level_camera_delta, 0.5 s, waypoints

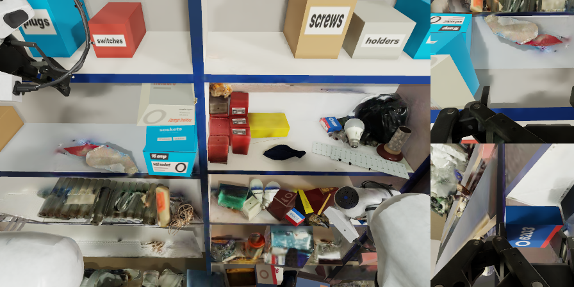R 595 926 545, 58 77 27, -43 0 90, 51. L -358 299 466, -1 88 47, -100 -2 2, 88. Camera 1035, 0 69 72, 100 0 0

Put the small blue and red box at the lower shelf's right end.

R508534513499492501460 L500500500
